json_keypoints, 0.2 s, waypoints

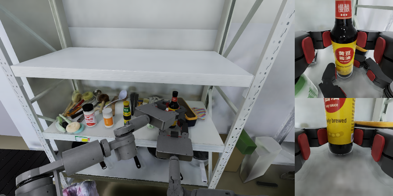R 854 -174 43, 99 -15 -2, -15 -99 -1, 43. L 859 -171 148, 76 -59 -26, -62 -78 -4, 41. Base. Camera 130 0 625, 87 0 -50, 0 -100 1
{"right": {"points": [734.9, -155.6, 45.3, 858.3, -142.3, 43.1, 848.8, -204.9, 42.5]}, "left": {"points": [766.8, -100.9, 179.5, 839.5, -195.5, 146.5, 877.5, -147.3, 149.3]}, "base": [0.0, 0.0, 0.000]}

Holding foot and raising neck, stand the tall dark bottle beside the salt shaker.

{"right": {"points": [736.7, -155.2, 41.7, 860.1, -141.8, 39.5, 850.5, -204.6, 38.8]}, "left": {"points": [767.1, -100.9, 177.5, 840.5, -195.0, 144.9, 877.5, -148.1, 147.7]}}
